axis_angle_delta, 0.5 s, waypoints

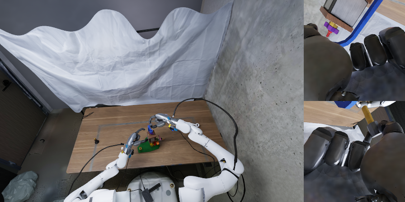R 495 -34 376, -18 67 -72, -97 -26 0, 17, tips -66 -152 218, -66 -178 219, -31 -144 124, -10 -148 121, 4 -149 111. L 478 18 239, 25 -93 -28, 97 26 0, 82, tips -64 116 228, -64 213 229, -23 143 133, -4 147 129, 11 154 118. Camera -90 -40 1311, 67 -1 -75, -6 -100 -3

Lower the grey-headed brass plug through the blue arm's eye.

right position: -0.2 0.2 -1.5; rotation: 0.67 0.72 -0.18 0.2; gripper: 0.0; index: 0.0 0.0 0.0; middle: 0.0 0.0 0.0; ring: 0.0 0.0 0.0; little: 0.0 0.0 0.0
left position: 0.0 0.0 0.0; gripper: 8.4; thumb: 0.0 0.0 0.0; index: 0.0 0.0 0.0; middle: 0.0 0.0 0.0; little: 0.0 0.0 0.0
